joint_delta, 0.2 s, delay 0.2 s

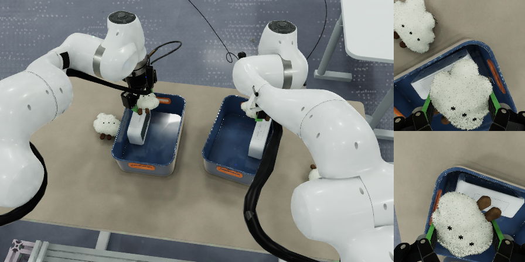R joints 25 27 -9 -89 7 114 100, 647 -190 126, -1 0 -100, -100 -10 1, 79. L joints -23 21 5 -94 -4 115 -79, 629 188 126, -1 0 -100, 90 -44 0, 78. Camera -84 -86 1064, 55 7 -83, 13 -99 0

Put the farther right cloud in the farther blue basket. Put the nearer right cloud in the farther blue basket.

R553502501505495505633459 L456512484519510495435459
